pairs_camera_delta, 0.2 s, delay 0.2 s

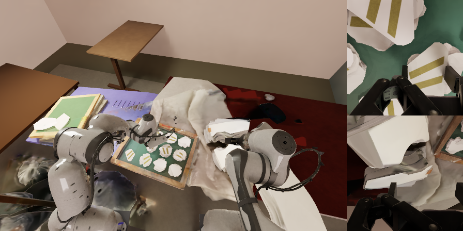R 317 132 780, 0 16 99, -100 -6 1, 89. L -152 226 1187, 0 63 78, -87 38 -31, 60. Camera 1094, -1 -63 -78

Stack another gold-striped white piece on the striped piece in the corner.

L: position x=-20 y=-5 z=-31 rotation rx=+0.3 ry=+1.7 rz=+1.2 grip=-10
